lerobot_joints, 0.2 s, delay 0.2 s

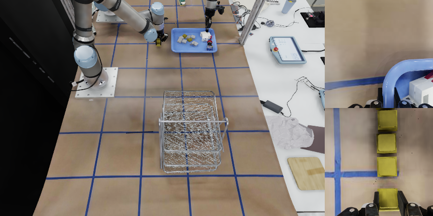R joints 111 -72 124 -146 -81 -69, 396 -35 33, -1 17 -99, 100 0 -1, 30. L joints -94 -142 -64 -63 75 -3, 775 122 20, -1 -26 -96, -2 -96 26, 16. Camera 430 -1127 988, 0 49 -87, 100 0 -1
{"right_j1.pos": 110.8, "right_j2.pos": -71.9, "right_j3.pos": 123.6, "right_j4.pos": -145.6, "right_j5.pos": -81.0, "right_j6.pos": -68.8, "right_grip.pos": 34, "left_j1.pos": -94.1, "left_j2.pos": -142.0, "left_j3.pos": -64.5, "left_j4.pos": -62.6, "left_j5.pos": 75.1, "left_j6.pos": -2.7, "left_grip.pos": 18}

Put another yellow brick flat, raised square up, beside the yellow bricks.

{"right_j1.pos": 97.9, "right_j2.pos": -70.3, "right_j3.pos": 133.8, "right_j4.pos": -159.6, "right_j5.pos": -56.2, "right_j6.pos": -80.7, "right_grip.pos": 20, "left_j1.pos": -94.1, "left_j2.pos": -142.0, "left_j3.pos": -64.5, "left_j4.pos": -62.6, "left_j5.pos": 75.1, "left_j6.pos": -2.7, "left_grip.pos": 0}
